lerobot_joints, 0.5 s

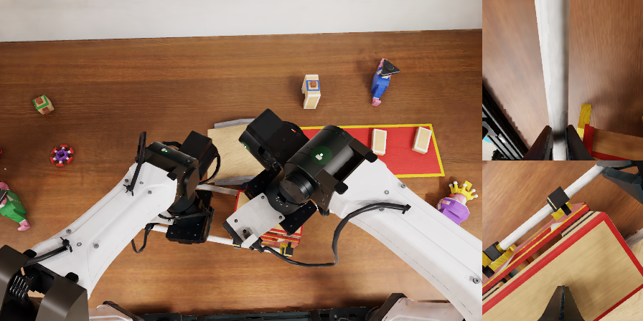R joints 42 89 80 -73 -11 -88, 201 -19 194, -5 24 -97, 76 64 12, 0. L joints -28 91 59 -67 16 -105, 181 102 94, -28 -19 -94, 95 -21 -24, 10. Camera 66 30 793, 36 -1 -93, -3 -100 0
{"right_j1.pos": 42.5, "right_j2.pos": 89.0, "right_j3.pos": 80.3, "right_j4.pos": -73.3, "right_j5.pos": -11.3, "right_j6.pos": -87.6, "right_grip.pos": 0, "left_j1.pos": -28.5, "left_j2.pos": 91.1, "left_j3.pos": 59.3, "left_j4.pos": -66.9, "left_j5.pos": 16.4, "left_j6.pos": -105.3, "left_grip.pos": 11}

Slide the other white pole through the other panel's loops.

{"right_j1.pos": 43.0, "right_j2.pos": 90.2, "right_j3.pos": 79.2, "right_j4.pos": -73.4, "right_j5.pos": -11.5, "right_j6.pos": -87.5, "right_grip.pos": 0, "left_j1.pos": -30.3, "left_j2.pos": 92.8, "left_j3.pos": 60.7, "left_j4.pos": -67.0, "left_j5.pos": 16.9, "left_j6.pos": -106.7, "left_grip.pos": 0}
